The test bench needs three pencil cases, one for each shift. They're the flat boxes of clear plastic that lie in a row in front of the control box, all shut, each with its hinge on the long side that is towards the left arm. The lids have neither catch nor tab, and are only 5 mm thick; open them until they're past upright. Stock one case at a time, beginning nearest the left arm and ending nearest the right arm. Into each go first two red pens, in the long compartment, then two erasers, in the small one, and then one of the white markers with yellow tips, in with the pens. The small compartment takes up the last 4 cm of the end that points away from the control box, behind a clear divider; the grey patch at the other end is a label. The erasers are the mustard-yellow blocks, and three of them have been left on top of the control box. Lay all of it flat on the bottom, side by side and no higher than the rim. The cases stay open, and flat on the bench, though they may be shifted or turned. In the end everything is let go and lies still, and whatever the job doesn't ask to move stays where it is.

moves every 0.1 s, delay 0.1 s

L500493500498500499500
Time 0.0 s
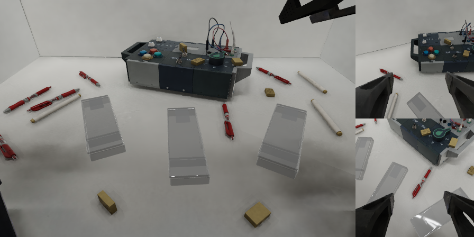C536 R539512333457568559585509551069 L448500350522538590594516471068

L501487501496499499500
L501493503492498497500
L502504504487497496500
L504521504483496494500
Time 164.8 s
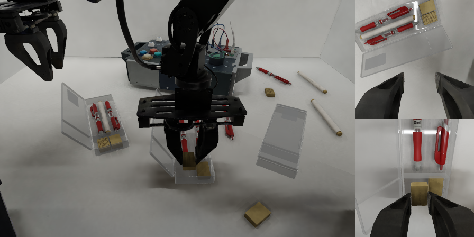C536 R502570318498600500600502504021 L443542338501600502499502400040

R497505499
R496504501
R495502502
R496501503
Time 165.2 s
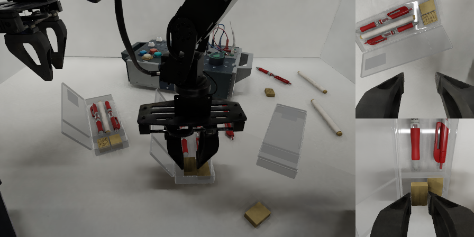C536 R502571318499600500600501504021 L443542338501600502499502400040

R496500503
R496499502
R496499503
R496499503
R496499502
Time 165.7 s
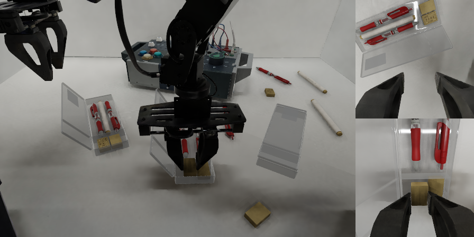C536 R502572318499600500600501504021 L443542338501600502499502400040

R497498502
R498499501
hold
hold
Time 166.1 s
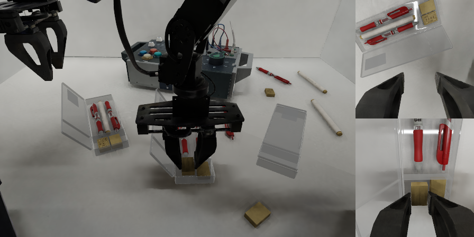C536 R501572318498600500600502504021 L443542338501600502499502400040

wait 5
R500500500500500500514
R500500500500500500507
R500500500500500500505
hold
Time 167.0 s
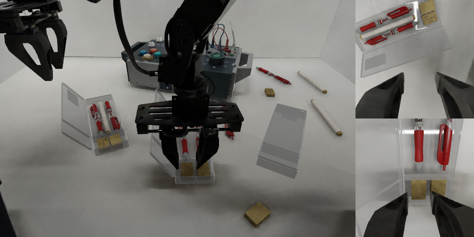C536 R501572318498600500600502504028 L443542338501600502499502400040

hold
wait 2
R503488503
R507477505
R516476515
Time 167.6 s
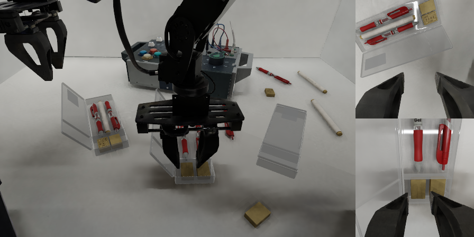C536 R502570318499600500600501504028 L443542338501600502499502400040

R525482524
R532488526
R535493527
R535496526500500500500
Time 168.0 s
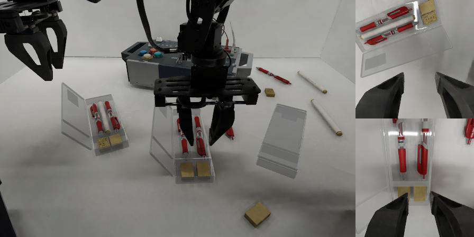C536 R510564327498600501600502505028 L443542338501600502499502400040

R536498526
R527499519
R527499519
R529498521
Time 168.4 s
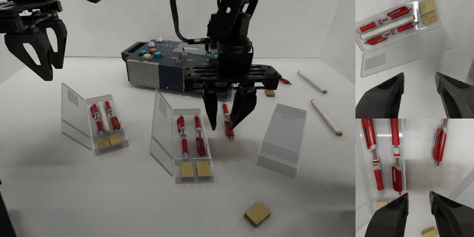C536 R519563335498600501600502505028 L443542338501600502499502400040

R534498525
R528498519
R527498518
R528498520
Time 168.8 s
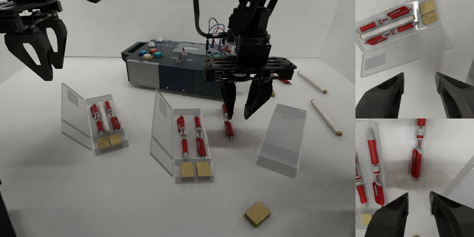C536 R529563343498600500600502506028 L443542337501600502499502400040

R533497526500500500500
R525497522
R524497522
R526498524
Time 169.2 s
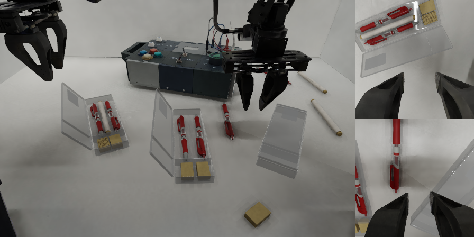C536 R538562350498600500600501506028 L443542337501600502499502400040

R532498528
R526499522
R525500521500501501500
R526499523
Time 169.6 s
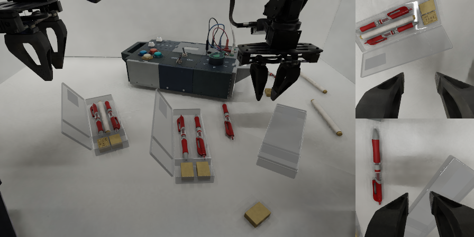C536 R547561358498600501600502507028 L443542337501600502499502400040

R532499528
R526500522
R525499521500500500500
R526499524
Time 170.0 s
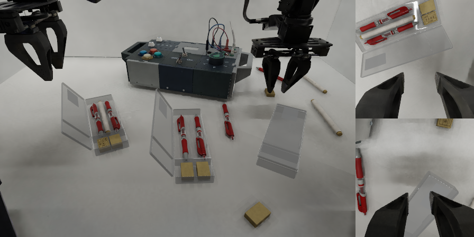C536 R557561366498600501600502507028 L443542337501600502499502400040

R531498527
R526499521
R526499521
R527499524
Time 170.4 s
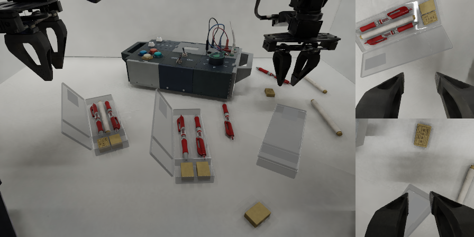C536 R566560374498600501600501508028 L443542337501600502499502400040

R531498528
R526498521
R526498521
R528498524
